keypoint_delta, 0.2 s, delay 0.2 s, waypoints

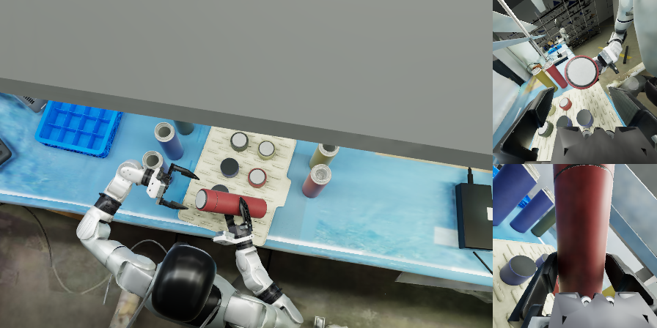R -35 1164 239, -25 -17 95, 65 -76 3, 62. L -154 1096 251, 93 20 -31, -37 43 -82, 84. Camera 1328, 0 96 29, 100 0 0

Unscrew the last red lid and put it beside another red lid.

R500501500525468501473530498 L522497488498503495502498502
